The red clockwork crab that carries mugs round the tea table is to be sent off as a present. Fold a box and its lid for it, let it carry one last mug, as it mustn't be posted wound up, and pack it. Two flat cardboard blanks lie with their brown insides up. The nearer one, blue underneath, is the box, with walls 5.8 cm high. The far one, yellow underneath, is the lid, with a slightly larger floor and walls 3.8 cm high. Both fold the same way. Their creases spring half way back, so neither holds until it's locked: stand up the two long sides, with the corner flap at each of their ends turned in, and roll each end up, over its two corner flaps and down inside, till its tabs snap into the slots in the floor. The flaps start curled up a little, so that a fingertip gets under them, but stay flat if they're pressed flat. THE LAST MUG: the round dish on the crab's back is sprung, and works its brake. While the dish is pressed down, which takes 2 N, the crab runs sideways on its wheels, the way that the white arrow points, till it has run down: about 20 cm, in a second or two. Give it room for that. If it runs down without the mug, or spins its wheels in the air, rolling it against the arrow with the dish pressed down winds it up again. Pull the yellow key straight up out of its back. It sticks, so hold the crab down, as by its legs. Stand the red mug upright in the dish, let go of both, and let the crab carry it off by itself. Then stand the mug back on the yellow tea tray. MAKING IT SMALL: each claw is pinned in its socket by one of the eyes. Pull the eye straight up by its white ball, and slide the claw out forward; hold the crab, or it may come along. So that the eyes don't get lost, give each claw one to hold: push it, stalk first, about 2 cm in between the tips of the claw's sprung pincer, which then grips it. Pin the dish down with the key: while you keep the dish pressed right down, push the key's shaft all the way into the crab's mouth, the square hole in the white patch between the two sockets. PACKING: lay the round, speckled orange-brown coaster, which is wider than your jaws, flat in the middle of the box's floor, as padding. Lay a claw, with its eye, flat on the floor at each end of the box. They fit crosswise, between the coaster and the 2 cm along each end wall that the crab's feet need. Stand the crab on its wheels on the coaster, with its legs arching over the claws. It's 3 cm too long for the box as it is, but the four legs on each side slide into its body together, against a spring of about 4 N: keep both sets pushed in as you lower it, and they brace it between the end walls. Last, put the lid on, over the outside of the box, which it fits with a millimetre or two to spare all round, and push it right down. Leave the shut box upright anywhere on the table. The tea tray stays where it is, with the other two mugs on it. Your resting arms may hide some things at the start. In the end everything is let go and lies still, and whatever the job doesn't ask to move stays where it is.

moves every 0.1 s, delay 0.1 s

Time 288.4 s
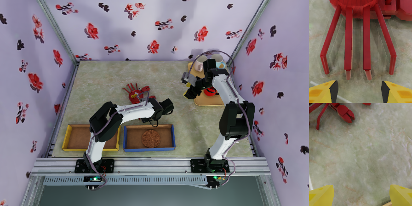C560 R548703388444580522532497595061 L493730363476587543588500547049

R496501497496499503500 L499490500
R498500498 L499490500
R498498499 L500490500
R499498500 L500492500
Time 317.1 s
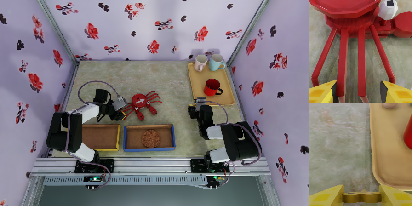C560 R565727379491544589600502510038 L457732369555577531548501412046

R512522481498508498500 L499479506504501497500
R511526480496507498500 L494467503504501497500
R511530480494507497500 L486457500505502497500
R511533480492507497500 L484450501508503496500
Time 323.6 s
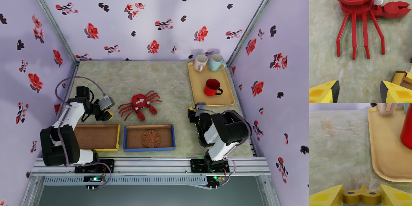C560 R564729376492533594600502508038 L442718362555578530548500412046

R505524485488503497500
R506526485488503497500
R506528484487503497500
R506527484487503497500
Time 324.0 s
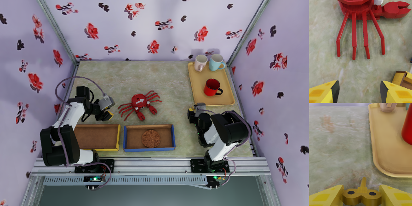C560 R564731374492537593600501508038 L442718362555578530548500412046

R505524486489503497500
R505519488491503498500
R504512492494503499500
R504506494497503499500
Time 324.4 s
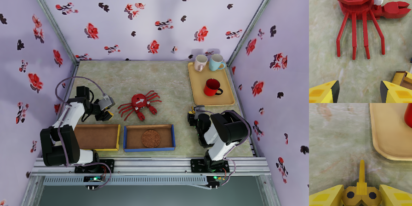C560 R565737372493545589600500508038 L442718362555578530548500412046

R503501497499503500500
R503499498501503500500
R502498499501503500500
R502496499502503500500
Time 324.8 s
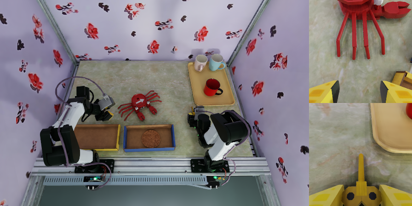C560 R565739371493548588600500508038 L442718362555578530548500412046

R502495500502503500500
R502495500502503500500
R502495500502503500500
R502495500502503500500
R502495500502503500500
R503496500502503500500
R503496500502503500500
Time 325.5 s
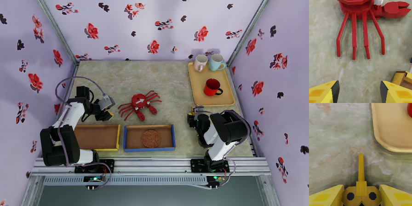C560 R565739371493548588600500508038 L442718362555578530548500412046

R503496500502503500500
R503496500
R504496500
R504496500
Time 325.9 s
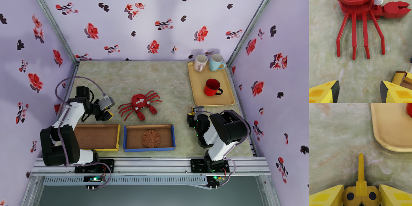C560 R565739370493548588600500507038 L442718362555578530548500412046

R503496500
R504496501502502500514
R504496501502502500514
R503496501502502500508
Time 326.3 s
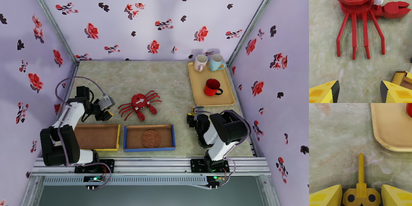C560 R565739370493548588600500507047 L442718362555578530548500412046

R503496501
R503496501
R503496501
R503476503
R503457506
R507441512501501500500
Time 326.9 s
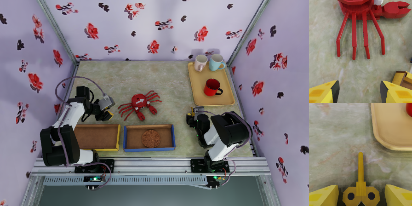C560 R565736370493548588600500507051 L442718362555578530548500412046

R511442517497501499500
R522470518487500496500
R529493518481497495500
R528502517481495495500
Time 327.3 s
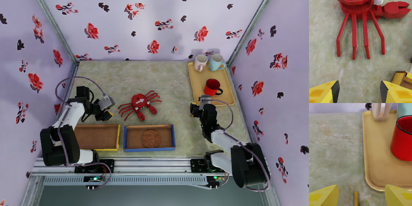C560 R569716377496544590600502504051 L442718362555578530548500412046

R525498521484492497494
R523490525487490498494
R524485527490491498500
R525483528491491498500
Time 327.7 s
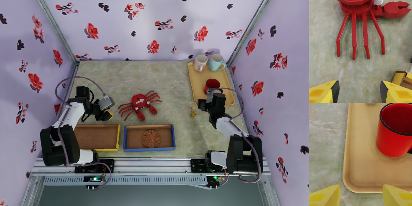C560 R580717383496561579600501504046 L442718362555578530548500412046

R525484527491490498500
R525485526491491498500
R527485527491491498493
R528485527490491498493
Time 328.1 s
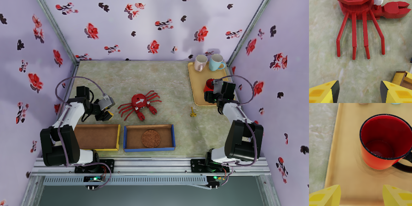C560 R589714392493569572600501509044 L442718362555578530548500412046

R528486526490492498500
R530486524490493498500
R530488523489492498500
R529489521489493499500
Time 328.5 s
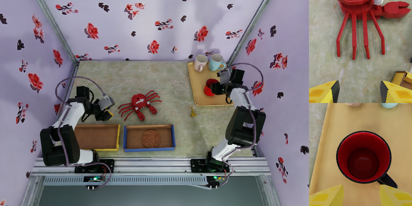C560 R598709401492577564599500513040 L442718362555578530548500412046

R524500519491494499495
R517510513492494500495
R512516510493495500500
R509515509496496500500
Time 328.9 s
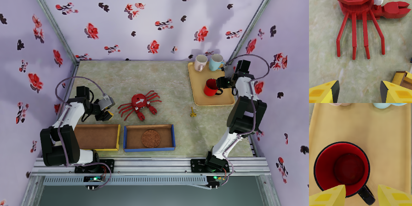C560 R605710408490583555599501516035 L442718362555578530548500412046

R507510508500497500500
R506505507502498500500
R506504508503498500500
R506507509503498500500
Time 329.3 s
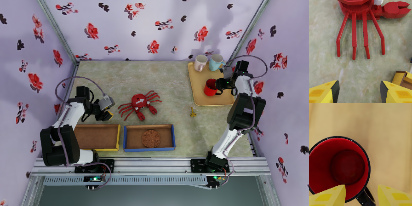C560 R605714408489585551598502518035 L442718362555578530548500412046

R506509510503498500500
R506510510504498499500
R506509510505498499500
R506506510505498499500
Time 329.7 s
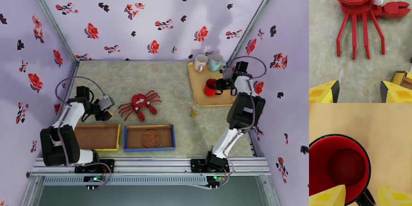C560 R605717408489586550598503518035 L442718362555578530548500412046

R506502511505498499500
R506500511505498499500
R506500510505498499500
R506500510505498499500
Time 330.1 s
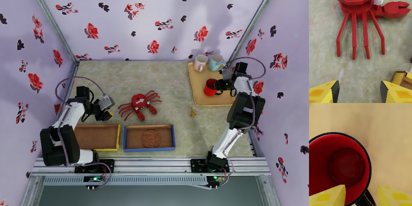C560 R605718408489586550598503518035 L442718362555578530548500412046

R506500510504498499500
R506500509504498499500
R506501509504498499500
R505500509504498499500
R506500509504498499500
R506500509504498499500
R505500509504498499500
R505500509504498499500
R505500509504498499500
R506500509504498499500
R506500509504498499500
R505499509504498500500
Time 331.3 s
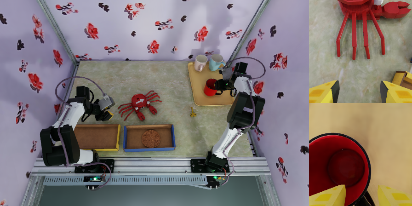C560 R606718408489586551598502518035 L442718362555578530548500412046

R505498508504499500500
R505497508504499500500
R505497508504499500500
R505497508504499500500
R505497508504499500500
R505497508504499500500
R505497508504499500500
R505497507504499500500
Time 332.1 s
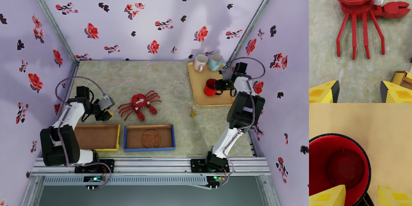C560 R606719409488585551598502519035 L442718362555578530548500412046

R504496505503499499500
R502496504
R501496503
R501497503
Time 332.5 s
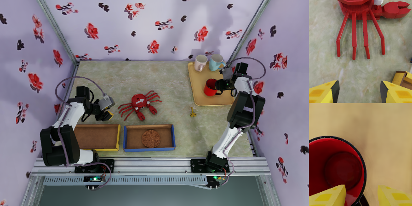C560 R607719410488584553598502520035 L442718362555578530548500412046

R501497503
R501497502
R501497502
R501497502
R501497502
R501497502
R501497502
R500497502
R500497502
R500497502
R500497502
R500501506
R500506509
R499511510
R498512509
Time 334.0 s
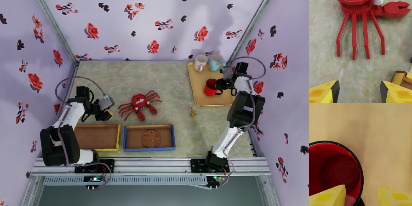C560 R607719412488584553598501520035 L442718362555578530548500412046

R498510508
R499506505
R498508505
R497510504
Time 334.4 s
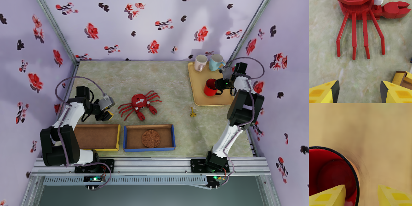C560 R608721414488583554598501520035 L442718362555578530548500412046

R497511505
R497512505
R497511503498502500491
R497510500497502500491
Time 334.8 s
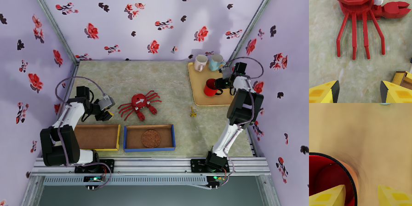C560 R608722416488582555598501521033 L442718362555578530548500412046

R497509498497502500482
R498509497497502500483
R499509497497502500486
R499509497497502500490
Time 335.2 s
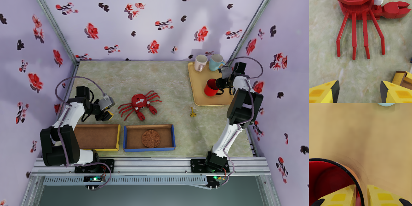C560 R607722417487582556598501521010 L442718362555578530548500412046

R499509497497502500493
R499509497497502500495
R499509497497502500495
R499509497497502500493
R499509497497502500493
R499509497497502500493
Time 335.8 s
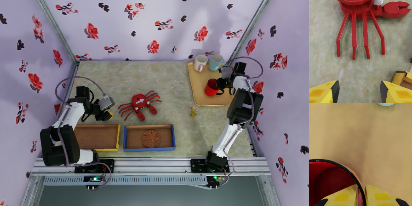C560 R607722417487582556598501521008 L442718362555578530548500412046

R499508497497502499493
R499508497497501499493
R498508497
R498508497
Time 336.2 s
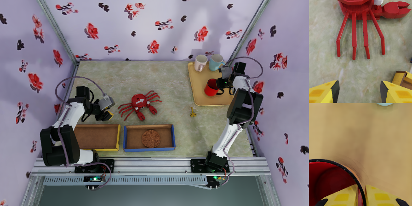C560 R607722417488582556598501519008 L442718362555578530548500412046

R498508497
R498508497
R498508497
R498508497
R498508497
R498508497
R498487497
R498466497
R491449496497498500493
R483432495500497500493
R468438494502494501493
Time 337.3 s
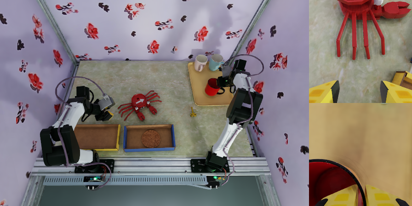C560 R607718416489585552598501519008 L442718362555578530548500412046

R456450489502491501493
R451458485503491501493
R451456485505491501493
R453454485507491501493
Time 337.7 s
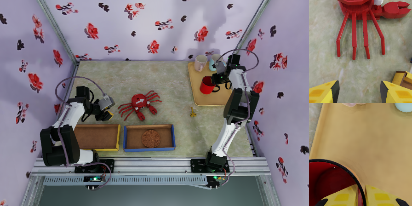C560 R595714416484587547596503527008 L442718362555578530548500412046

R455456486507492501494
R455460486507492501494
R454463485506492501494
R455463486507492501493
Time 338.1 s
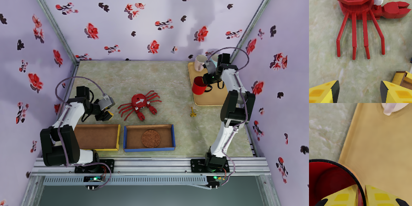C560 R581712414480587545593503537008 L442718362555578530548500412046

R456461487508492502494
R456460487508492502493
R457459488508492502494
R456459489508492502493
